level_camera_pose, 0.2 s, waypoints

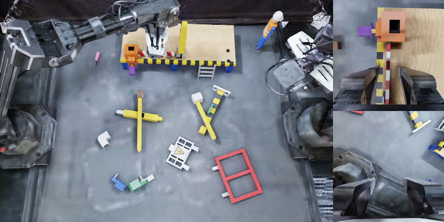R 339 575 279, -1 100 1, -49 -1 87, 47. L -45 695 433, -28 96 -1, 1 1 100, 26. Camera 787, 0 95 31, 100 0 0
R585644320499600501451499587047 L489674358472596499501501600026

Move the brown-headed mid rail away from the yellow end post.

R585644320499600501451499587048 L489667355474597499508503600028
